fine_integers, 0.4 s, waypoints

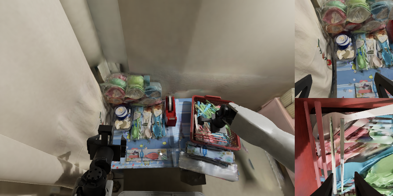R 482 -293 100, 3 -1 -100, 98 -18 3, 28. L 353 218 329, 81 5 -58, -2 -99 -12, 88. Base. Camera 158 60 889, 56 2 -83, 1 -100 -2
48208,-29276,10011,23915,19983,215,2844,35342,21770,32903,-27043,1170,-13921,8779,0,0,0

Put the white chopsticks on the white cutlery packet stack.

47363,-28947,8335,23969,20195,-20,2910,35346,21769,32929,-27036,1169,-13931,8779,-1,-2,1
